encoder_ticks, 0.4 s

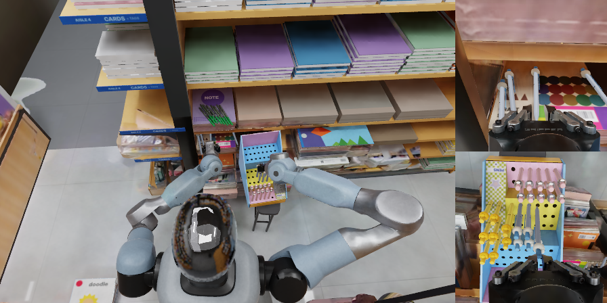R joints -103 -33 73 124 -38 23 -43, 492 -187 229, 55 13 -82, -22 97 0, 9. L joints 13 -75 25 -79 -72 24 -62, 717 66 77, 82 9 -56, 11 -99 1, 21. Camera -141 -49 1286, 55 2 -83, 4 -100 0
878,1673,2879,3464,1614,2313,1563,9,2199,1190,2329,1147,1224,2322,1341,21

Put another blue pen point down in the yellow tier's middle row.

863,1673,2875,3468,1591,2298,1570,0,2171,1181,2357,1221,1221,2293,1384,22
